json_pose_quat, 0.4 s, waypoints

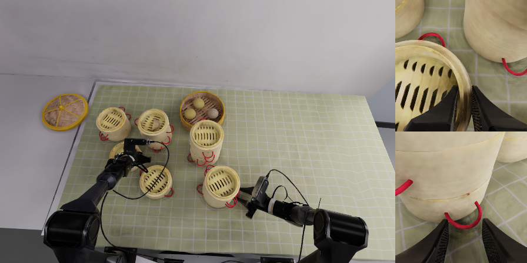R 268 -154 21, 37 78 -51, 90 -43 0, 36. L 400 289 47, 53 0 -85, 0 -100 0, 14. Camera 76 19 926, 46 2 -89, 7 -100 1
{"right": {"position": [0.268, -0.154, 0.021], "rotation": [0.266, -0.735, -0.463, -0.418], "gripper": 0.036}, "left": {"position": [0.400, 0.289, 0.047], "rotation": [0.000, 0.961, 0.000, 0.275], "gripper": 0.014}}

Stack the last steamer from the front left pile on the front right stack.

{"right": {"rotation": [0.265, -0.735, -0.463, -0.418], "gripper": 0.000}, "left": {"position": [0.390, 0.280, 0.099], "rotation": [0.002, 0.949, -0.019, 0.314], "gripper": 0.000}}
